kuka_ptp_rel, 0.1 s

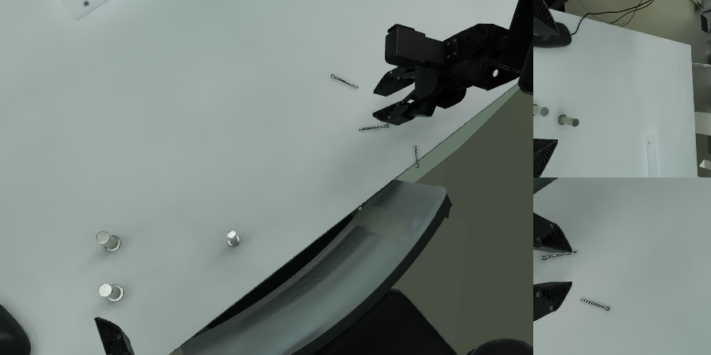R joints -1 -72 21 -112 -40 44 26, 405 -336 70, 31 33 -89, 74 -67 1, 35. L joints 22 18 18 -160 47 79 21, 379 241 230, 81 -8 -58, -12 -99 -3, 108. Camera 223 40 1002, 20 -15 -97, -61 -79 0

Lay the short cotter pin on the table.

R: PTP_REL {A1 1.19, A2 -0.82, A3 0.16, A4 0.07, A5 0.75, A6 -1.80, A7 0.37}
R: GRIP(35.7)
